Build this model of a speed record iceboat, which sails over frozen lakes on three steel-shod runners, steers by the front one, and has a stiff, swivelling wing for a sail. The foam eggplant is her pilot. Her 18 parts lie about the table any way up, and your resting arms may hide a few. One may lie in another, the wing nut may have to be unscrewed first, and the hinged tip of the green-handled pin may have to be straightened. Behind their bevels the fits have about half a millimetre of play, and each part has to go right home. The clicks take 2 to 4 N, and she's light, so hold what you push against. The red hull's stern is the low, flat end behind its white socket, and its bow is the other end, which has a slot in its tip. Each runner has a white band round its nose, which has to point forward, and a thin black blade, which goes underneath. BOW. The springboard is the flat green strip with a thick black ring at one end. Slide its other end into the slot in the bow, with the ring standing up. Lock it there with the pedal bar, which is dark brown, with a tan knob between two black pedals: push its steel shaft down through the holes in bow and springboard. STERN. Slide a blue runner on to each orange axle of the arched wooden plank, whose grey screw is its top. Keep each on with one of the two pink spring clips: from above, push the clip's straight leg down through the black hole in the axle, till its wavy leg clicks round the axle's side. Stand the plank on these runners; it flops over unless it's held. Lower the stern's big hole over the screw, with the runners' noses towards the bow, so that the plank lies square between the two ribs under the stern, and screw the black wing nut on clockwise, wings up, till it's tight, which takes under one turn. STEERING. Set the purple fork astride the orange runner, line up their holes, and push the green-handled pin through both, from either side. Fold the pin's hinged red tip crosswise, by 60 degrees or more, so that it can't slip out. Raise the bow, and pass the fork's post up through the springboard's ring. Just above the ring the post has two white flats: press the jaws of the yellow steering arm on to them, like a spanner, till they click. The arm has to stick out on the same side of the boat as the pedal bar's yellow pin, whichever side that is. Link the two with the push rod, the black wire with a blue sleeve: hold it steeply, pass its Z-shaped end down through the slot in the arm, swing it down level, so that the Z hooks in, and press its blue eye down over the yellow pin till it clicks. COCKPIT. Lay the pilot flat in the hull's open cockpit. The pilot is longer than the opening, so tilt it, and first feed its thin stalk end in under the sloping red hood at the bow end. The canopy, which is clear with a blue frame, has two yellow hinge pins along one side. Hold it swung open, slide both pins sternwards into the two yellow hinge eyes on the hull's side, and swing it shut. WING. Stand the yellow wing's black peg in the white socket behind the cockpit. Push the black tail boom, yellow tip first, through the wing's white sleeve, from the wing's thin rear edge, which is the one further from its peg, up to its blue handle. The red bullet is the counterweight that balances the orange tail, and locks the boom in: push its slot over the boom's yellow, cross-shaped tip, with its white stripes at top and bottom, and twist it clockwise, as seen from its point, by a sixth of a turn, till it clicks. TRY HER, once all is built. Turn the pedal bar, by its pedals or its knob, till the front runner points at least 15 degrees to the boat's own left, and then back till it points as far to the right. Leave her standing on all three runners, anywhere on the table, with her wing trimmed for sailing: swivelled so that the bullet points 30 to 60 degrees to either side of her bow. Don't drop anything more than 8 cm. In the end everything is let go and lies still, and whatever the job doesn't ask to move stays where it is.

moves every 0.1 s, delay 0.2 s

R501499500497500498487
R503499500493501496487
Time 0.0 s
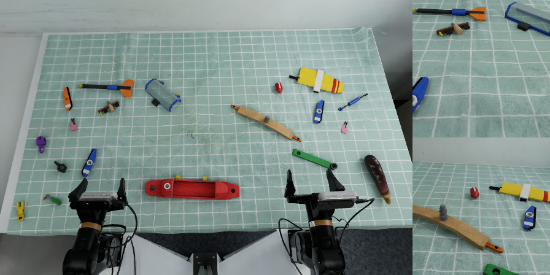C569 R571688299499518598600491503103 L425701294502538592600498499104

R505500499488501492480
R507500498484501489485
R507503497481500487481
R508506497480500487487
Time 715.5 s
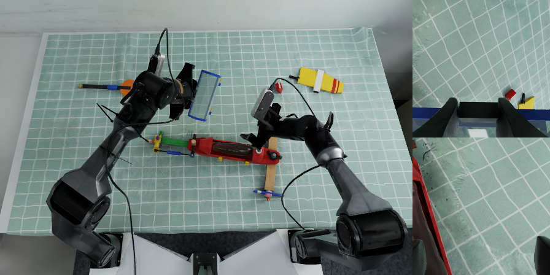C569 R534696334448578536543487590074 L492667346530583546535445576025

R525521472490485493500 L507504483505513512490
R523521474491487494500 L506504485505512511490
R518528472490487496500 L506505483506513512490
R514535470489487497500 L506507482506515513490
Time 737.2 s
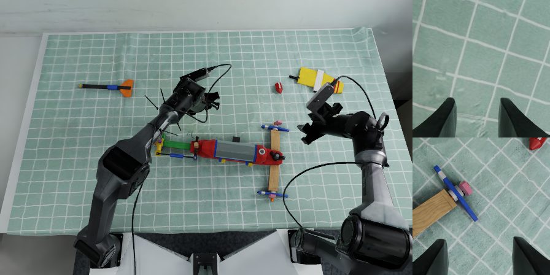C569 R575691337477586546570482569042 L494712359512596527592480533028

R512493524508516502500 L466493522503486493500
R513496524508516503500 L464493522503485493500
R512499524507516503500 L463493521504485493500
R511502522507515504500 L464493520504485493500
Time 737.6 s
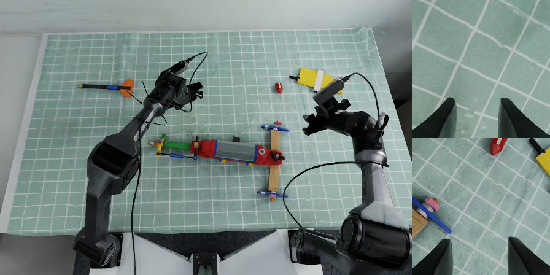C569 R579689343485581556582478553037 L482713366513595529584474548028

R511505522506515504500 L463493519504485493500
R512507522506515504500 L462494518504485493500
R512507521506515505500 L463494517504485493500
R513509521507515505500 L462494516504485494500
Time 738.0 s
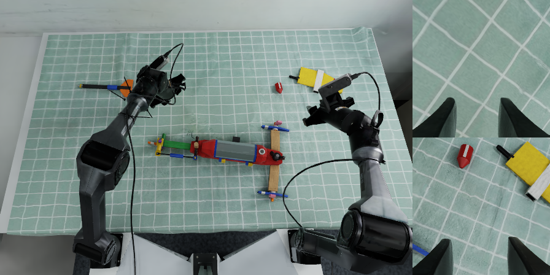C569 R583689350492577564590478537037 L469714371513594531573469561028

R513511522508515504500 L460494515504484494500
R512511522507514504500 L462494514505485494500
R512513522508515505500 L460494513505485494500
R513515522508515505500 L459494513505485494500
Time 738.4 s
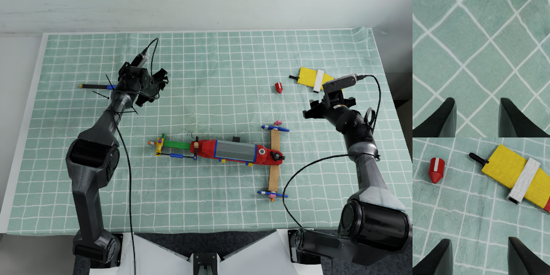C569 R588693357502571570596480518037 L454715376513593535558464573028

R513515521508514505500 L461494512505485495500
R513518521508514505500 L460495510505485495500
R514520522509515505500 L459495509505484495500
R513521521509515505500 L460495509505485495500
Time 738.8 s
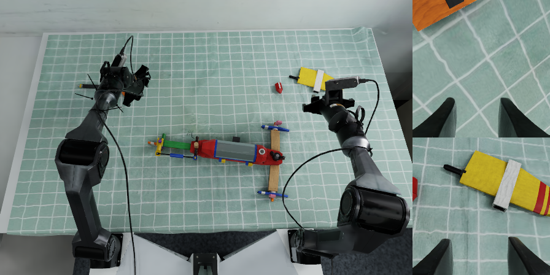C569 R592697362509567574598483503037 L443715379512592538545461580028

R514526521510515506500 L458495508506484495500
R513529522511513505500 L457496507506484495500
R512530522511512504500 L459497506506485496500
R509529520510509503500 L464497506505487497500
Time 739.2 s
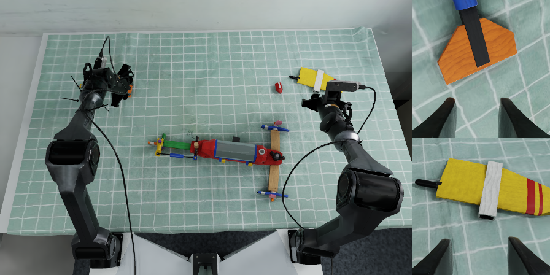C569 R598707369520560577598490482037 L428717381510590543526456586028

R507525518508507502500 L471498506505489497500
R504521516507505502500 L477499506504491498500
R503515514506504502500 L481501505504493498500
R502509515507503501500 L484502504503494499500
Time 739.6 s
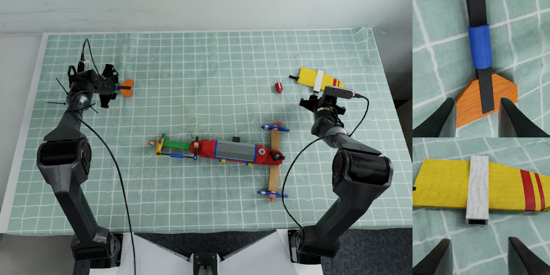C569 R601716373526556579596494473037 L418717382507588546514453587028

R501505514506502501500 L487502503503495499500
R500502512505501500500 L491502502502496500500
R499500512504500500500 L494503503502497500500
R499500513504499500500 L496504504
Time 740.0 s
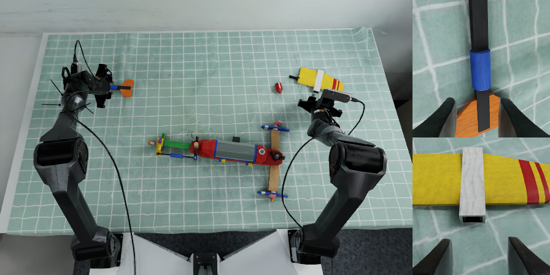C569 R602722375528554579595497468037 L414718383506587548509451587028

R500500514504499500500 L495505505
R500501513503500500500 L495505505
R500501513503500499500 L495504506
R499499511503500499500 L496500506503498500500
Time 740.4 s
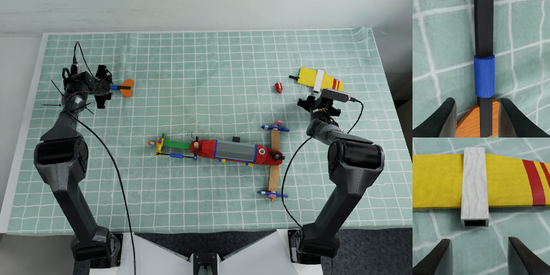C569 R602724377528553580595498469037 L413720383506588548507452588028

R499497508 L496497506503499501500
R499496507 L496495506503499501500
R499496507 L497495505503499501500
R499496507 L497495505503499501500
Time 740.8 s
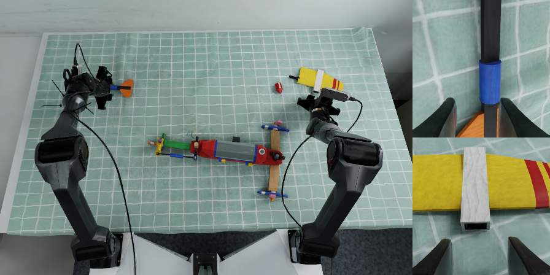C569 R603724378528552580595498468037 L413721383506588547506452588028

R499496506 L497495505503499501500
R499497505 L497496504
R500498503 L498497503
L498497501
L499498501
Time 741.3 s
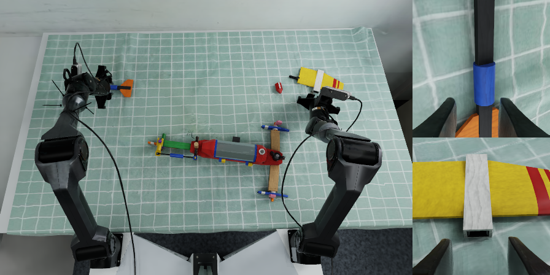C569 R602723380528551581595498468037 L412721384505587549506450587028

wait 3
R502503506 L500504504
R504505511 L500508507
R503505510 L500508506
R502506508 L500512506499499500500
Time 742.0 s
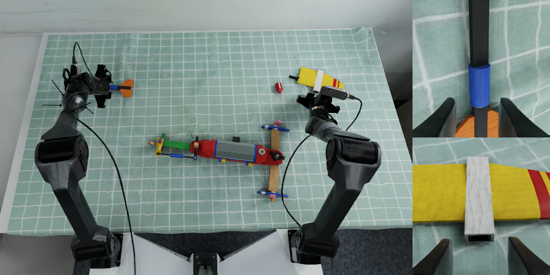C569 R603724382528550582595498468037 L412721385505586550506449586028

R503507507 L500513506
R503508507 L501513506
R503508506 L502512505
R503508504 L502510505
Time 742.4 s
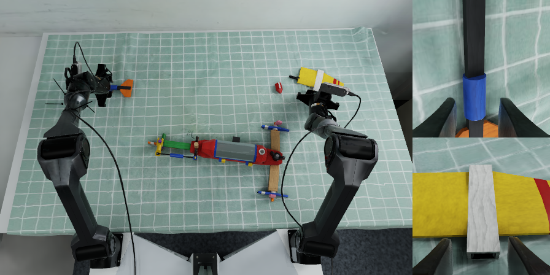C569 R603725385528549583595498469037 L411724387504586550504450586028

R504508504 L502510505
R504507504 L502510504
R504507503 L502510503
R504505500 L503508502
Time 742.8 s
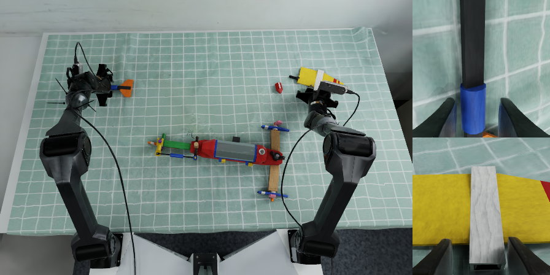C569 R604726388528549583595498469037 L411726389504586550504450586028

R504505498 L503505501
R504504497 L503504500
R503503497 L503504500
R503503497 L503503500
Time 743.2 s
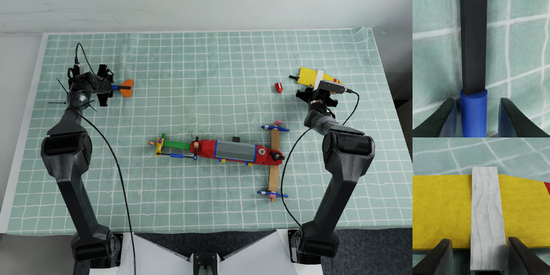C569 R604727388528549583595498469037 L410727389504586550504450586028

R503503498 L503503500
R502503498 L503502500
R501501499 L502502500
hold
hold
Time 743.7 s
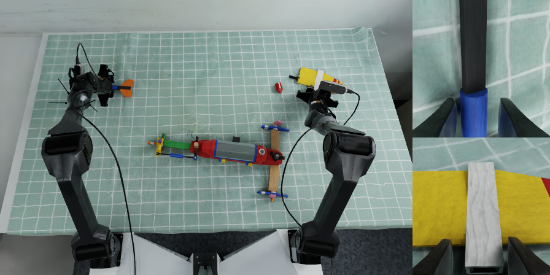C569 R604728388528550582595498469037 L411727390504587550505450586028

R500500500500500500474 L500501499500500501480
R500499500500500500474 L500501499500500501480
R500499500500500500487 L500500500500500500491
R500500500500500500488 L500501499500500500491
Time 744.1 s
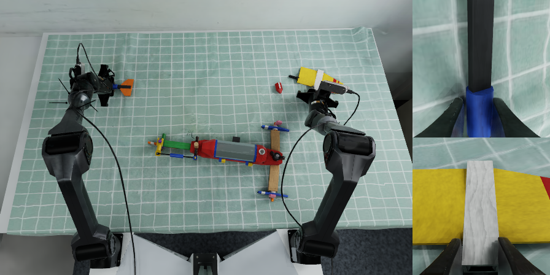C569 R605728388528551582595498469024 L411728390504586550505450586018

R500500500500500500488 L500501499500500500491
hold
hold
hold
hold
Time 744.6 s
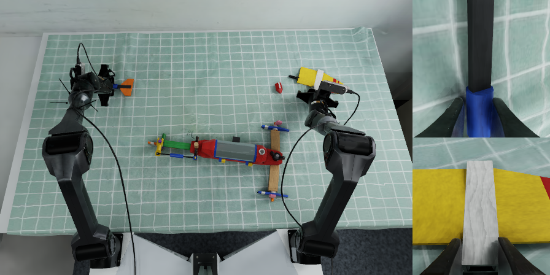C569 R605728388528551582595498469024 L411728390504586550505450586017

hold
R500496500 L500497498
R500492500 L500493498
R500489500 L499490498
R500486500 L500487498
R500487501 L500487499
R501489501 L499488501
R501491501 L499488502
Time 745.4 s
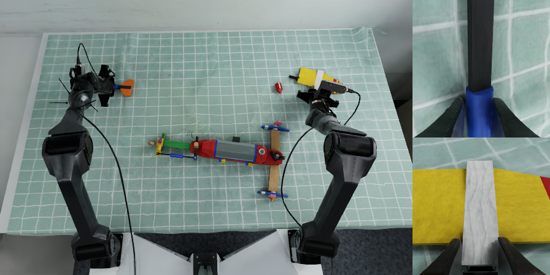C569 R604727387528552581595498469024 L412727389504587549505451587017

R501492502 L499488503
R500492502 L499488503
R500492502 L499488503
R500493501 L499489503
R500495501 L499492502
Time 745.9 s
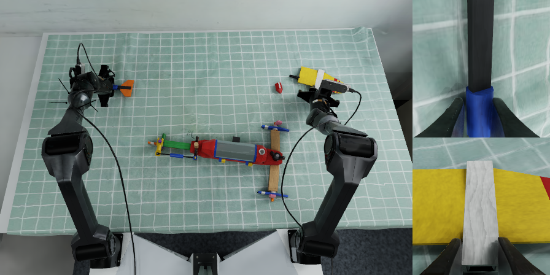C569 R605726387528552581595498469024 L412726389504587549505451587017

R500497501 L499496501
hold
hold
hold
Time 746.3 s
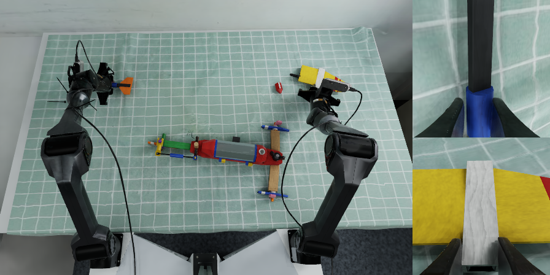C569 R605725387528551581595498469024 L412724389504587550505450586017

R490493500501498498490 L503488500500503502490
R480486499501495496490 L506475499501507504490
R463476497501490493490 L510458497503513507490
R449470494500487490490 L514446496504519510490
R443467491500485489490 L517446494504522512490
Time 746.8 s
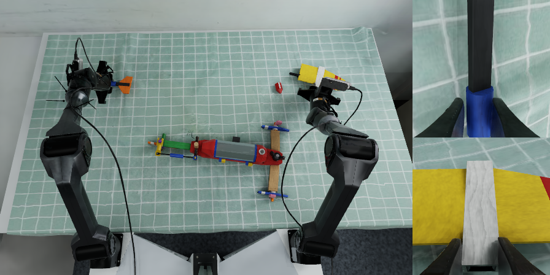C569 R602721387527550582596496471024 L412720389504587550509450586017

R442466488500485488490 L517450492503522512490
R444468484500485488490 L517457490502522512490
R445471481500484488490 L517462489502522513490
R451476480500486489490 L515470490502520512490
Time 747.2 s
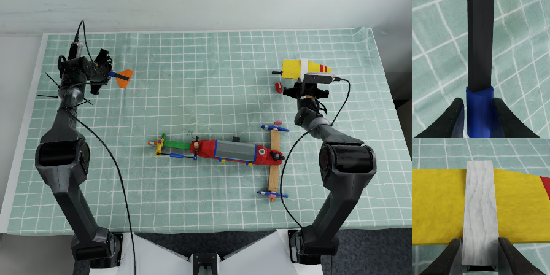C569 R581707385517544588598483490024 L417700387506584553537449578017

R457481480500487490490 L513476491502518510490
R461485480500489491490 L511480492502517509490
R464486479500489492490 L511482493502516509490
R464486478500489491490 L511482493502516509490
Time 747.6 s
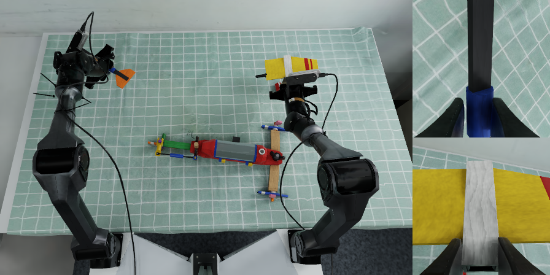C569 R568698380509541591596473503024 L421691385507584554556452568017

R464486477501489491490 L512482493502515509490
R464487475501489491490 L512484493502515509490
R466488474501489491490 L512485493502515508490
R467487473501489490490 L511485493502515509490
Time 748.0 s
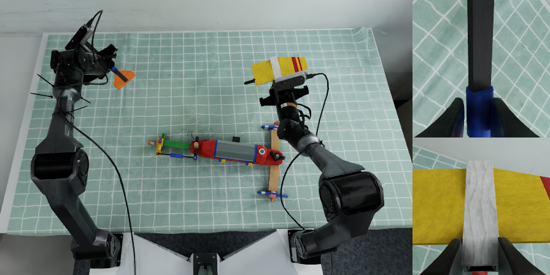C569 R557691373501538592592464513024 L424685382508584554570457556017

R468488471502488490490 L511486493502516509490
R469489470502488490490 L511487493502516509490
R470491469502488490490 L511488493502516509490
R471493467503488490490 L512489493502515509490
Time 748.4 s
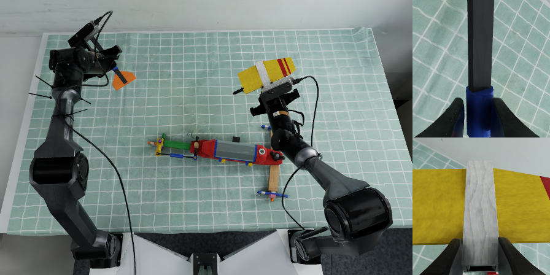C569 R546685364493536593586454524024 L427680380510584554582463543017

R472494466503488490490 L512489493502516509490
R474495467503489490490 L511490494502515508490
R476497465503488489490 L511490493502516509490
R477499463503488489490 L511491493503516509490
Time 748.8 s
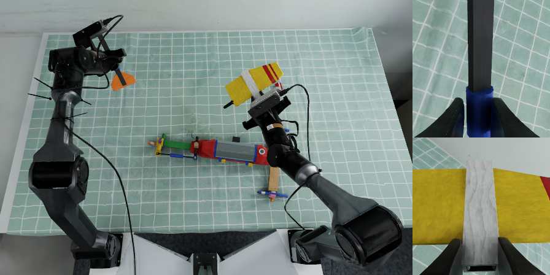C569 R536681353483533593576445534024 L430676377511584554591470528017

R480501466503489490490 L512492494502515508490
R481503464503488489490 L512493493502516508490
R482505462504488489490 L513495492501516509490
R485507466503489490490 L512496493502515508490
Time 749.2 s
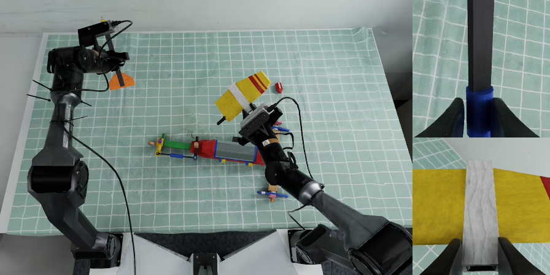C569 R528679340473531591563434541024 L432673375512583554597480510017

R487511465504489489490 L513496493502515508490
R488514463504488488490 L512497493502517509490
R491514468503490490490 L511500494501515507490
R493518468503490489490 L512502493501515508490
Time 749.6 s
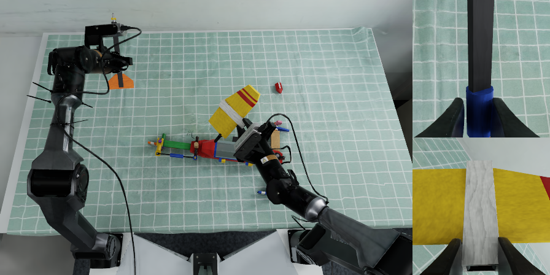C569 R524680328464530588549425545024 L435669373513583555599489492017

R494523467503490488490 L513502492501516508490
R496523469503490489490 L513502492500515507490
R498524473503491490490 L514502492501517508490
R499524476503492491490 L515502491501519509490
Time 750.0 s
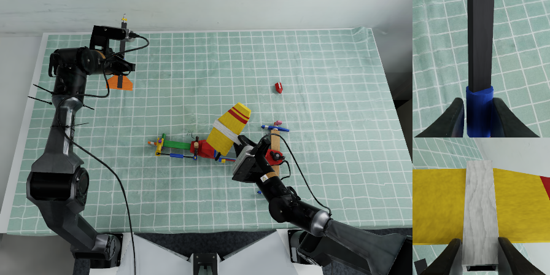C569 R521686317457531585533418547024 L438668371514583554597499476017

R499517484502494493490 L517502490502521510490
R498510491501497496490 L518503489502522510490
R498506496501498497490 L519504489502522510490
R499505498 L519505490502523511490
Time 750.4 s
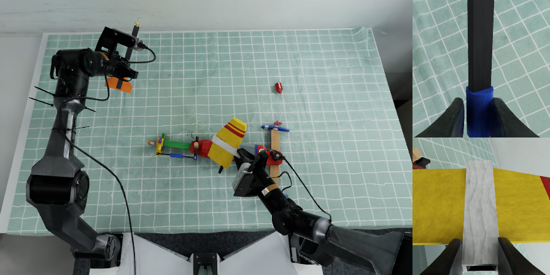C569 R522691312454532583526416547024 L442667369516583553589511456017

R500507498 L519507490502523511490
R500507498 L518508490502523510490
R499506498 L518509490502522510490
R499504499 L518509490502522510490
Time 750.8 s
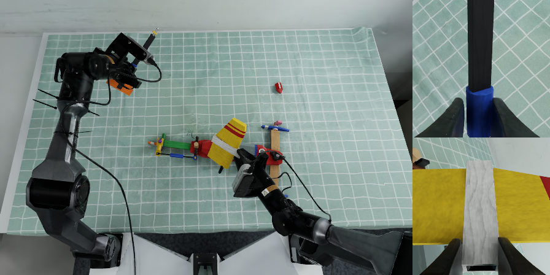C569 R522691311454532583525415546024 L446668366518584552573524436017

R499502499 L519510490503523510490
L519510491503523509490
L519511491503523509490
L519512492504522509490
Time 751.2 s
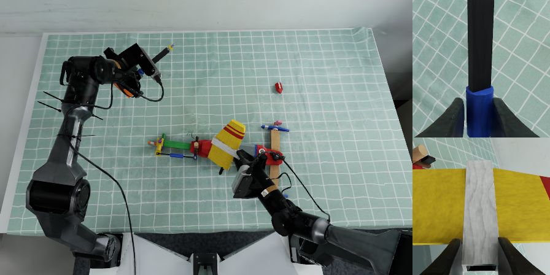C569 R522692311454532583524415547024 L450669363520585549554532422017

L519513491504522509490
L519514491504523509490
L520516490504523508490
L520517490503523508490
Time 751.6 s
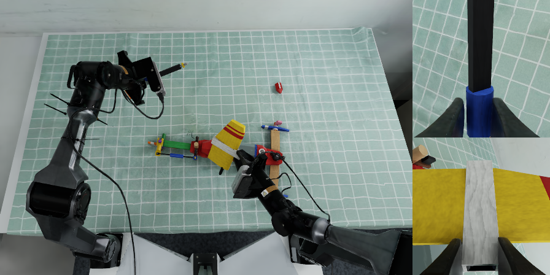C569 R522692311454532583523415547024 L456673360523586546525541412017

L520519489503523508490
L520520488503523508490
L520523487503523508490
L520525486503523507490
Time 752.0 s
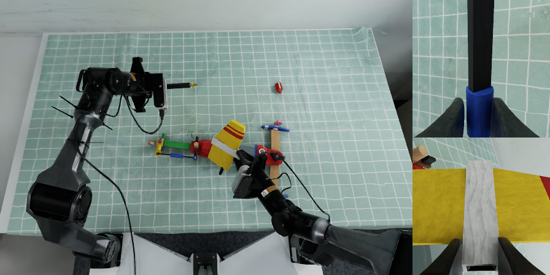C569 R522692311454532583523415547024 L460677357525586543501545411017

L520528485503523507490
L519529484502522507490
L514522488502515504490
L512519489501512503490
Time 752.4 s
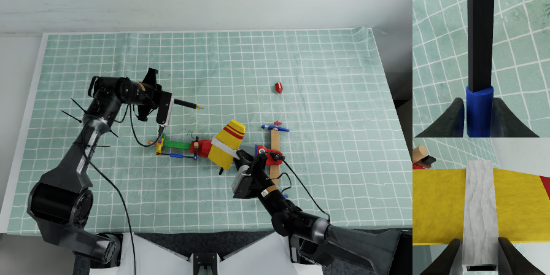C569 R522692311454532583523415547024 L466685352528588538470546416017

L511517490501509502490
L512516489500509502490
L511515490500508501490
L509513491500506501490
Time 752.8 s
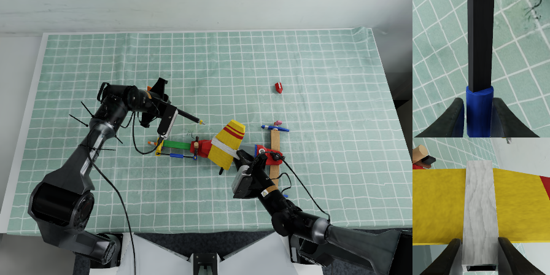C569 R522692311454532583523415547024 L469690348529589536458546422017

L507510494500504500490
L507507494
L508506494
L510506493
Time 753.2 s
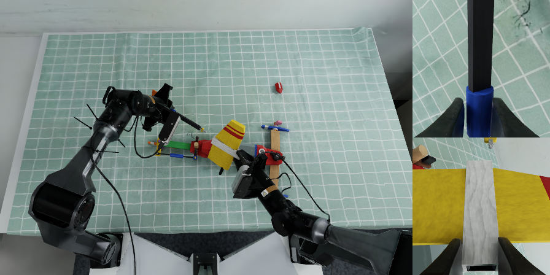C569 R522692311454532583523415547024 L471692347529589535453545424017

L510506493499501499490
L507506494
L504505496
L503505497
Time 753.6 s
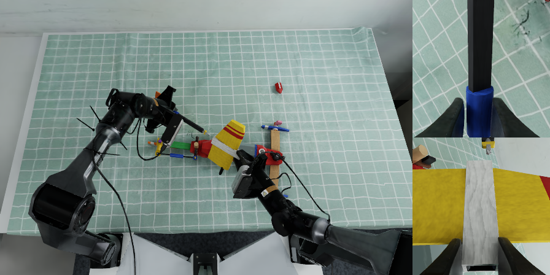C569 R522692311454532583523415547024 L474693345530589535451546426017

L502505498
L502505498
L502505498
L501504498
L501503498
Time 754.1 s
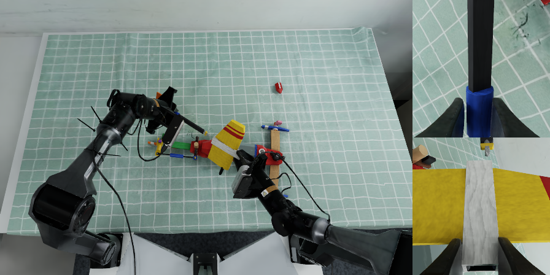C569 R522692311454532583523415547024 L474693345530589535451546425017

L501502499
hold
hold
hold
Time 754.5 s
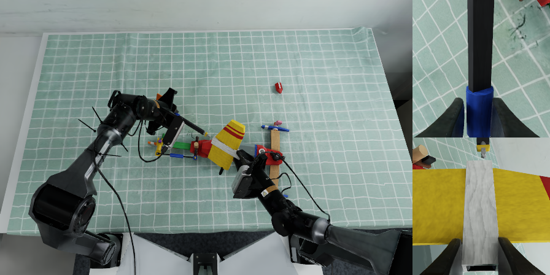C569 R522692311454532583523415547024 L474694344530589534452545425017

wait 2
L501502498499499501490
L502504496498499502490
L502505496498499502490
L500504497
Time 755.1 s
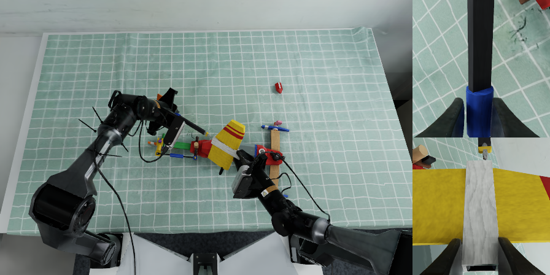C569 R522692311454532583523415547024 L475694344531589534453545424017

L498504498
L497504499
L497504499
L497503499
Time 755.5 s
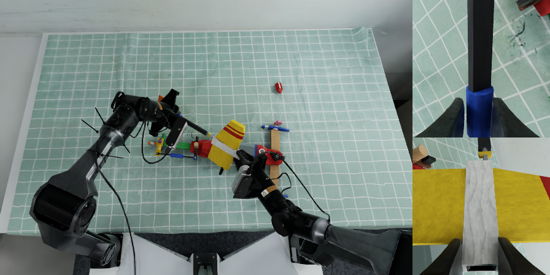C569 R522692311454532583523415547024 L476694343530589534453544424017

L497503500
L498503500
L498502499
L499502499
L499502499
